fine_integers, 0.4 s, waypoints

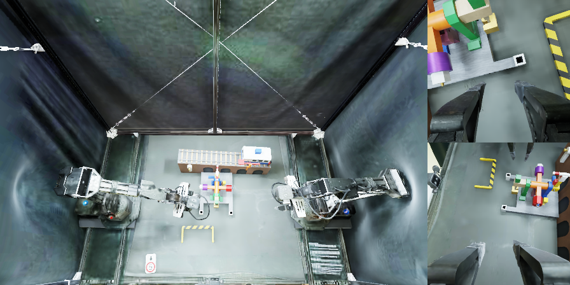R -27 -237 284, -6 59 -81, 99 12 1, 33. L 14 100 90, 4 -54 -84, -96 20 -18, 34. Camera -228 7 1228, 44 0 -90, 0 -100 0
-2722,-23707,28422,-17367,-19563,-5754,3333,1371,9979,9004,16762,-21790,6748,3411

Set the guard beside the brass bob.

-2722,-23707,28422,-17369,-19572,-5756,3412,-8248,13588,6962,16064,-17177,6597,3484
